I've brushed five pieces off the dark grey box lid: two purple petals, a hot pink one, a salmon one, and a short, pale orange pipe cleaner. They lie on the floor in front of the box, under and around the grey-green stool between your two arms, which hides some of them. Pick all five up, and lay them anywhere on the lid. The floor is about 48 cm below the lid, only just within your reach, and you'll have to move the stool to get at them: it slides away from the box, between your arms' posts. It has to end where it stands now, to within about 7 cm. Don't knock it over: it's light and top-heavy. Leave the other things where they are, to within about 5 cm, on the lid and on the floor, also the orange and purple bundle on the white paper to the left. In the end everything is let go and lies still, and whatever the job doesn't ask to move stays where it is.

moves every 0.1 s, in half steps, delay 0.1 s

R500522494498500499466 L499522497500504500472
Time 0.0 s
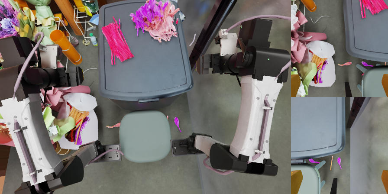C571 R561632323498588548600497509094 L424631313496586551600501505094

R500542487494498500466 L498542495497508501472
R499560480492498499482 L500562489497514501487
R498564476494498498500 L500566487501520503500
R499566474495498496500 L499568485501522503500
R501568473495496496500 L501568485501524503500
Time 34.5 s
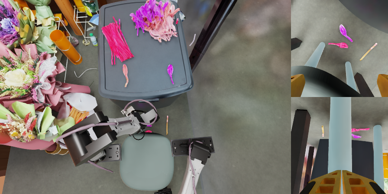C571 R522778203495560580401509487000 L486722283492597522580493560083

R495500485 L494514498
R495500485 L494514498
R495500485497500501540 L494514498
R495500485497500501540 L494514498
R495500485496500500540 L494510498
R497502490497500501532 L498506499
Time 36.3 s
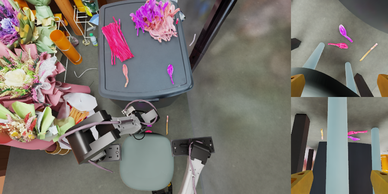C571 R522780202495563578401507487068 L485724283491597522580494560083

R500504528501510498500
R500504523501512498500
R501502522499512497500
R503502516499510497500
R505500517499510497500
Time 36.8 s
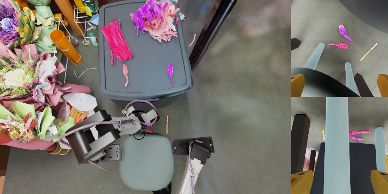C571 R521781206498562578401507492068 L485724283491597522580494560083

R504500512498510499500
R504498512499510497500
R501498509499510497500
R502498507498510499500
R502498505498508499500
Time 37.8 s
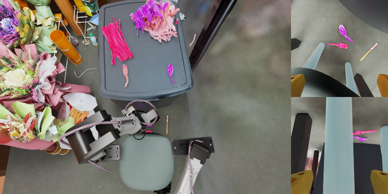C571 R522782209502563578400508496068 L485724283491597522580494560083

hold
hold
hold
R500500500500500500460
R500500500500500500460
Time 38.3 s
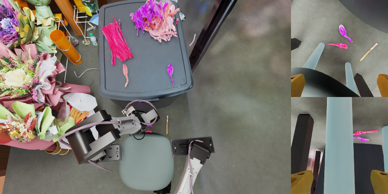C571 R522782209503563577400508497049 L485724283491597522580494560083

R500500500500500500460
R498500499500498500466
R498500499500498500466
R498500499500498500466
hold
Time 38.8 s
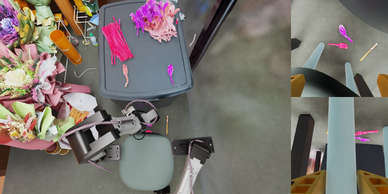C571 R522782209504563577400508498035 L485724283491597522580494560083

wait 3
R499498497
R497496497
R497492484
R497490473
R495490456
R495492449
R498496459
R506504477508494501490
R512506490511494500490 L499508497
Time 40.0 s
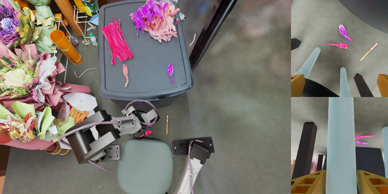C571 R519780198506567574400508500035 L485724283491597522580494560083

R511506493510494502490 L497516497500496500500
R510504491508496501490 L490540492499492502500
R509504488508496501490 L484558486499488504500
R509504488508494501490 L475576482497486508500
R510506489508494503490 L469584480496484511500
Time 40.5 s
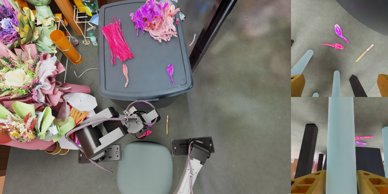C571 R519780194506566575400509500035 L488732284493597524577490563083

R512508492508494503490 L469584484496484511500
R511508493506494502490 L476582489497486509500
R509508499506494500490 L486578497499486508500
R508508501506494500490 L496576505500486506500
R509506503506494500490 L500576511500486504500
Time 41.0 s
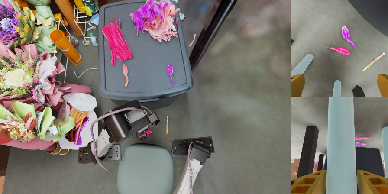C571 R519781192506565576400508500035 L486750284486597521572495569083

R509506503506494500490 L500576511500488504500
R509504505506494500490 L499576508500488506500
R511504506506494500490 L499576508500488506500
R509504505504494500490 L501576509500488504500
R505502504 L500576511500486504500
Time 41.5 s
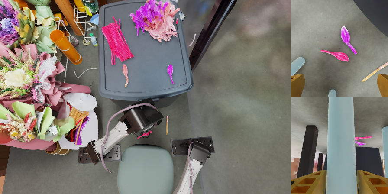C571 R520782192504564577400508499035 L489767286483596521568496573083

L497576509500486504500
R499498504 L497576509500486504500
R499498504 L495576509500486504500
R500498504 L494576511500486504500
L492576510500486504500
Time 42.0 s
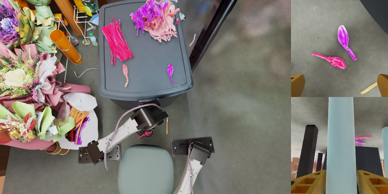C571 R521782192504564577400508498035 L492784289480596521564497577083

R500498504 L492576510500486504500
L490576509500486504500
R500498504 L488578508500486504500
R500498504 L483574505498486506500
L482568502498488506500
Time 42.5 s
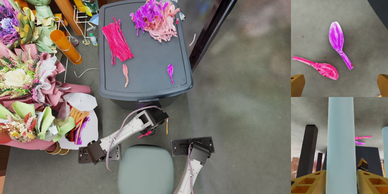C571 R521782192503564577400508498035 L495801292480596521559494581083

L481542499498490506500
L481530499498492506500
L481528499498492506500
L481528499498492506500
R497498497 L476526495498492506500
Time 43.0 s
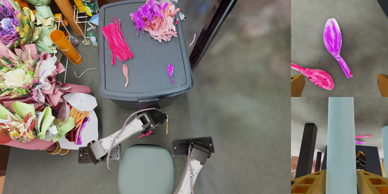C571 R521782193503563578400508497035 L496809294480596521556494582083

R497498497 L475524493498492506500
R500498496 L476524495498494506500
R500498496 L478524496498494506500
R500498496 L478522496498494506500
R500498496 L476516495498494506500
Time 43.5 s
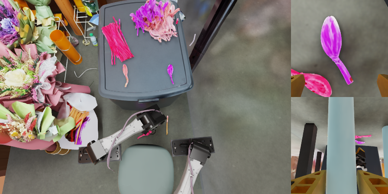C571 R521782193503563578400508497035 L496813294479595522555493583083

R500498496 L477516494497494508500
R500498496 L476516495497494508500
R500498496 L477514494498494506500
R500500496 L475512493496494505500
R500500496 L475510493496494505500
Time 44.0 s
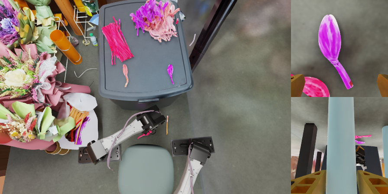C571 R521782193503563578400508497035 L496816294479595522554493584083

R500500496 L477508494496496505500
R500500496 L477506492496496505500
R500500496 L476504491496496505500
R500500496 L476504491496496505500
R500500496 L476504491495496507500
L478504490496496505500
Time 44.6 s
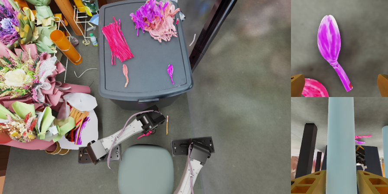C571 R521782192503563578400508497035 L495816295478595521553494584083

L486504493
L493500495
L497500497
L497500497
hold
L497500497
hold
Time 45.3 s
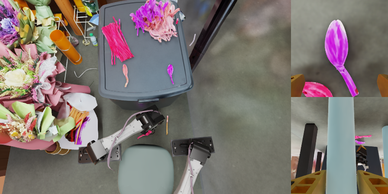C571 R521782192503563577400508497035 L493817294476595520552496585083

hold
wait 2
L501506503
L497512503
L496518505499498497500
L497524508
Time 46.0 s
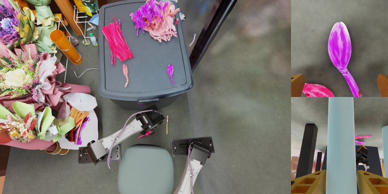C571 R521782192503563577400508497035 L491818293475595519552497586083

L503524510500498494500
L508522512500498494500
L509520510
L511520510
L512520509
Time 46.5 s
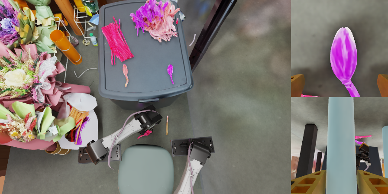C571 R521782192503563577400508498035 L490822294476595518549496587083

L510520508
L511514506
L509514505
L511516506
L509514503
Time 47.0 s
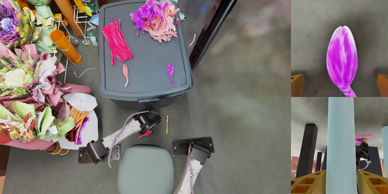C571 R521782192503563577400508498035 L490826295477595519549495587083

L508512503
L508510503
L509506503
L508504503
L508502503
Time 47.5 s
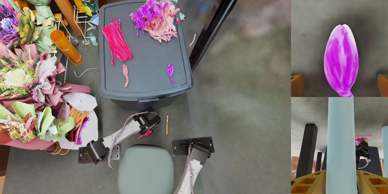C571 R521782192503563577400508498035 L490827295477595519549495587083

L508502503
L508502503
L508502503
L506502502
hold
hold
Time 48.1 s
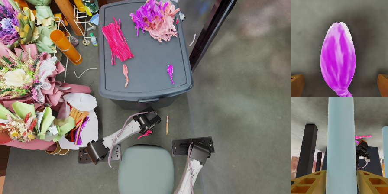C571 R521782192503563577400508498035 L491828295478596519550495587083

hold
L500500500501500498460
L500500500501500498460
L498500499501500498460
L496500499500498500460
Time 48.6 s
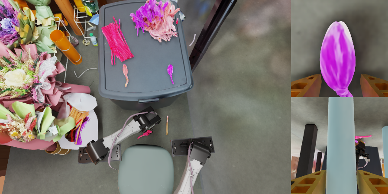C571 R521782192503563577400508498035 L491828295478596518550495586032

L496500499500498500468
L497500497500500500480
L499500497500500500480
L497500497500500500480
L497500497
L495500496
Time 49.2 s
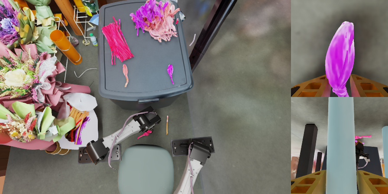C571 R521782192503563577400508498035 L491828295478596519550495587020

L495500496
L497500497
L497500497
L497500497
L497500497
L497500497
L495484496
L496468494500502504490
L501428496502506505490
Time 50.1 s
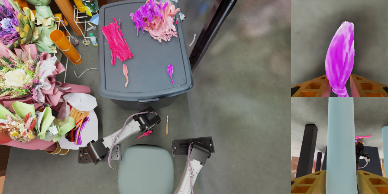C571 R521782192503563577400508498035 L488827293477596518550496587020

L518390504505510504490
L543356522511514500490
L557344532514518497490
L546344521516520497490
L529348509513520500490
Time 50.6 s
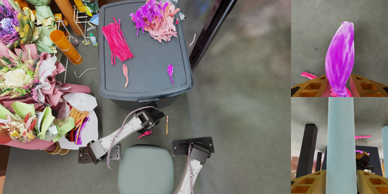C571 R521782192503563577400508498035 L486803290473595517554500584020

L515350499511520504490
L515352499512520502490
L516350502513520500490
L513350500511522500490
L511350500511522500490
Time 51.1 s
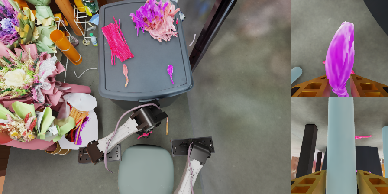C571 R521782192503563577400508498035 L482773285471593522563501578020

L507350498510522502490
L506352500510524502490
L507352505511524500490
L508352512511526498490
L507352515511528498490
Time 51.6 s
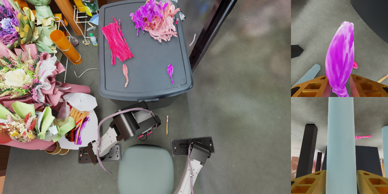C571 R521782192503563577400508498035 L479744283471592525571503570020

L511354523510530497490
L509354529509532499490
L511360545507534498490
L515362559508534496490
L525374577508534495490
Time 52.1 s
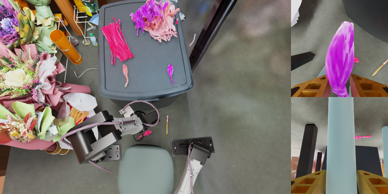C571 R521782192503563577400508498035 L477717286474592528582505557020

L526384584508536495490
L521406587508534496490
L519420586505534498490
L519432586503532497490
L521440587503532497490
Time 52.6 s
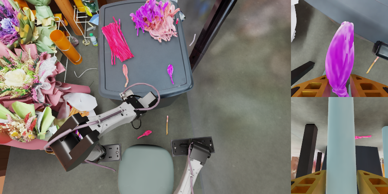C571 R521782192503563577400508497035 L479701301481593532590503543020

L519452588501532498490
L517464587497532501490
L517470587496532499490
L518472590496534499490
L518476590497534497490
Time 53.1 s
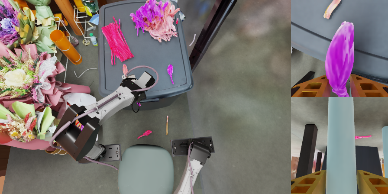C571 R521782192503563577400508497035 L481697319487594532596503529020

L518480590499534497490
L516486589497536497490
L516488589497538497490
L518492585496540494490
L518496579496542494490
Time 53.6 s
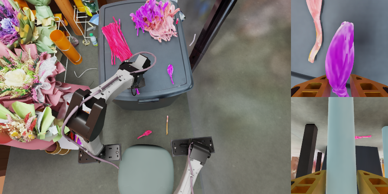C571 R521782192503564577400508497035 L482698336494595529599503511020

L517492553500534496490
L517494540500532496490
L518492539500530496490
L515494540500528496490
L512498532500526496490
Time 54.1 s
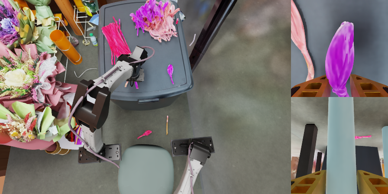C571 R521782192503564577400508497035 L483701344500597525600502493020

L512498526500522496490
L513498524502516494490
L513498524504512495490
L513498524506506496490
L513494524508504496490
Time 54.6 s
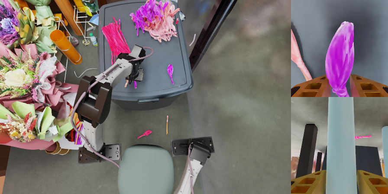C571 R521782192503564577400508497035 L483705345502598522599501484020

L511494523508502496490
L511496523506502496490
L509498521506502496490
L508496518506502496490
L508492518506502496490
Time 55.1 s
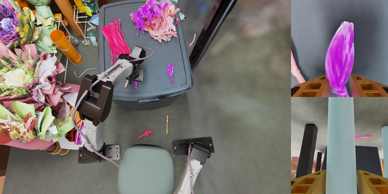C571 R521782192503564577400508497035 L483707346503597523599501484020

L507490515505502498490
L508490514
L508490514
L508490514505500498490
L508490514
L508490514
L507490511
L507490511
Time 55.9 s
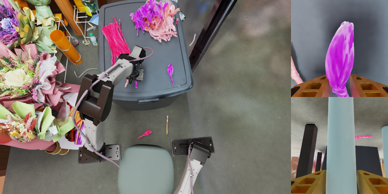C571 R521782192503564577400508497035 L483707347503597524599501483020

L504492506
L503496503
hold
hold
L502498501500500500540
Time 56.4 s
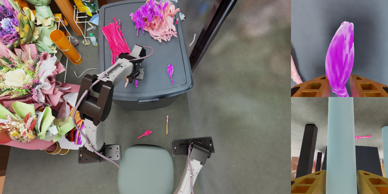C571 R521782192503564577400508497035 L484706348504597525599500483020

L502498501500500500540
L502498501500500500539
L501502498500500500513
L501502498500500500505
hold
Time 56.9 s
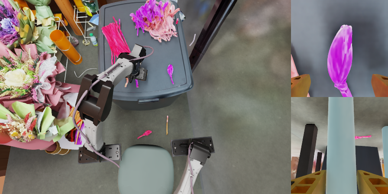C571 R521782192503564577400508497035 L484706348504597525599500483070

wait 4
L500484489
L501466481498502499500
L503456456499506502500
L508442437501510503500
L514438428503514503500
L518450417503516503500
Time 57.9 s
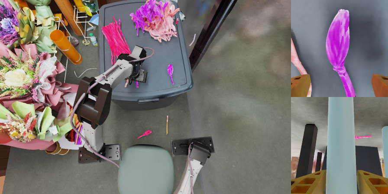C571 R521782192503564577400508497035 L485701341504597523598501480070

L512466411502516507500
L507476407501514509500
L506478408501514509500
L502482407503514510500
L502486409503512510500
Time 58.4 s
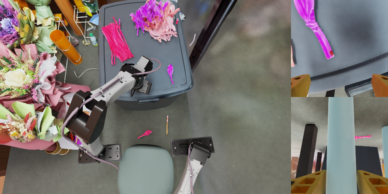C571 R521782192503564577400508497035 L490698324504597522595503468070

L502494409503512510500
L500500413503512510500
L500504415503512510500
L500510419504512508500
L501518422505512508500
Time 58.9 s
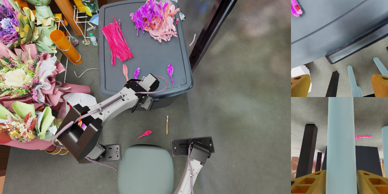C571 R521782192503564577400508497035 L492700305502598520589507456070

L501522423504512508500
L499532427504512508500
L499540434504512506500
L498544437504512508500
L495554445502512507500
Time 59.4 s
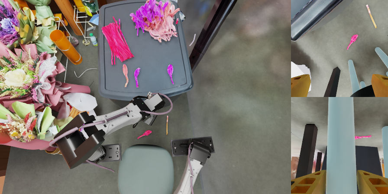C571 R521782192503564577400508497035 L495708290501598520583510445070

L495564451501512509500
L489574453498512512500
L484582458497512514500
L485584467497512514500
L481584470495512513500
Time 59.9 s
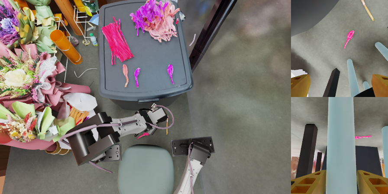C571 R521782192503564577400508497035 L499722283502598519577511437070

L481586476495512513500
L479586482493514512500
L480586484491516512500
L478588485490516511500
L481588489490516511500
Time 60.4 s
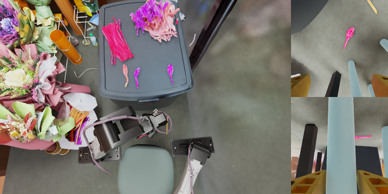C571 R521782192503564577400508497035 L499740281500599516572512431070

L484584492490516509500
L492580499492514505500
L498578506492514504500
L495580507492512504500
L492582504492514504500
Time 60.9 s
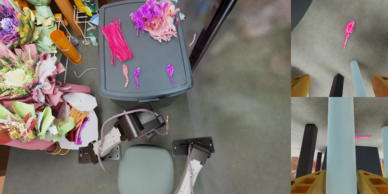C571 R521782192503564577400508497035 L497759280497599511565510425070

L491582501492514504500
L489580500492512504500
L490580498492512504500
L490582498493512502500
L490582498493512502500
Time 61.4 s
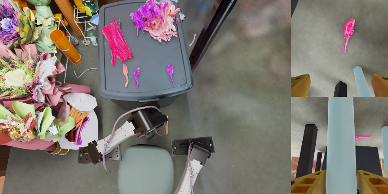C571 R521782192503564577400508497035 L497777280496600508559509420070

L486582497490512503500
L486582497493512502500
L489580496493512502500
L486580493493514502500
L485582494493514502500
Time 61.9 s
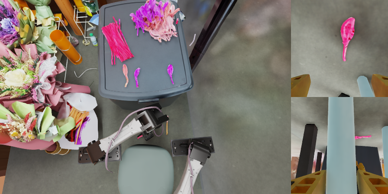C571 R521782192503564577400508497035 L495796279496600504553506416070

L485578494494512500500
L489548496494508500500
L491538497494508500500
L496538500496506499500
L492534499496506500500
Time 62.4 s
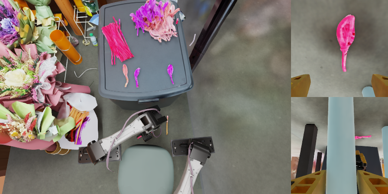C571 R521782192503564577400508497035 L495808279497600502549503413070

L483530494495504502500
L485528494495504502500
L489520496
L487518495
L487516495497504503500
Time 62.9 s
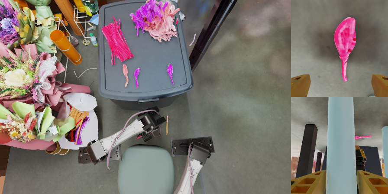C571 R521782192503564577400508497035 L494813278497600501547502412070

L487518495
L485516494
L485516494
L485518494495502502500
L485512494
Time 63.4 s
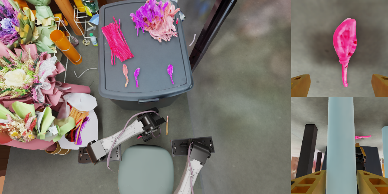C571 R521782192503564577400508497035 L494817278498600502545502411070

L487506495
L489502496
L489502496
L487502495
L487502495
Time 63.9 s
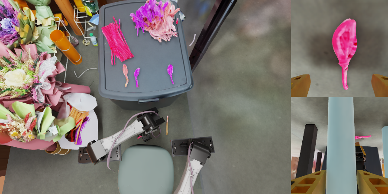C571 R521782192503564577400508497035 L494817278498600501545502411070

L487502495
L491500497
L496500499
hold
hold
